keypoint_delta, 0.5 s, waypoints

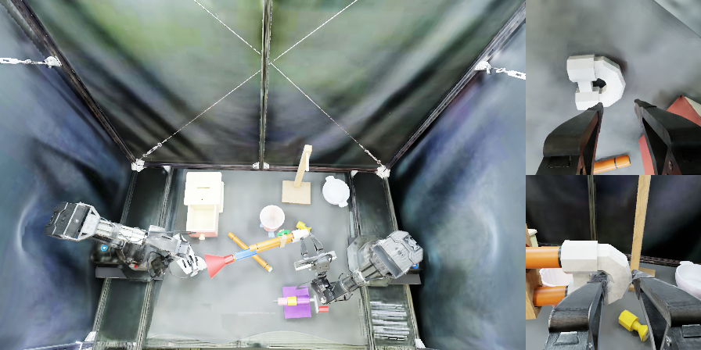R 188 1042 277, -26 -3 96, 96 -6 26, 21. L -253 1162 221, 1 100 3, -53 -2 85, 32. Camera 1225, 2 89 45, 100 -3 0

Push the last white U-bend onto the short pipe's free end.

R500500500520499506479501494 L498539505500500493498499502
